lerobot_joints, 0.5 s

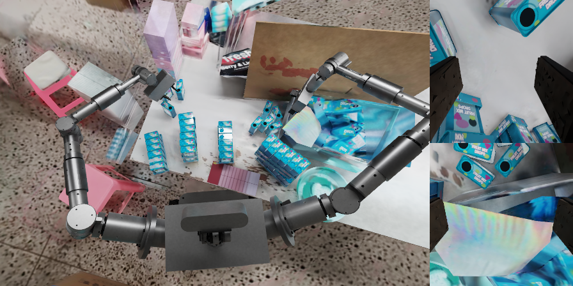R joints 2 23 -8 -95 112 66 -19, 479 -427 287, 3 5 -100, 80 -60 0, 78. L joints 12 67 -15 -59 -104 56 -78, 656 181 166, 11 -34 -93, 59 -73 34, 53. Camera -4 -3 1340, 29 -2 -96, -8 -100 0
{"right_j1.pos": 2.2, "right_j2.pos": 22.8, "right_j3.pos": -8.0, "right_j4.pos": -94.5, "right_j5.pos": 111.6, "right_j6.pos": 66.0, "right_j7.pos": -18.9, "right_grip.pos": 100, "left_j1.pos": 12.4, "left_j2.pos": 67.1, "left_j3.pos": -14.9, "left_j4.pos": -58.9, "left_j5.pos": -103.7, "left_j6.pos": 56.3, "left_j7.pos": -77.8, "left_grip.pos": 68}

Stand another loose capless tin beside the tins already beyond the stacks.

{"right_j1.pos": 2.4, "right_j2.pos": 22.7, "right_j3.pos": -7.8, "right_j4.pos": -94.3, "right_j5.pos": 111.5, "right_j6.pos": 66.0, "right_j7.pos": -19.1, "right_grip.pos": 100, "left_j1.pos": 2.9, "left_j2.pos": 92.0, "left_j3.pos": -7.4, "left_j4.pos": -54.6, "left_j5.pos": -86.1, "left_j6.pos": 52.1, "left_j7.pos": -65.6, "left_grip.pos": 68}
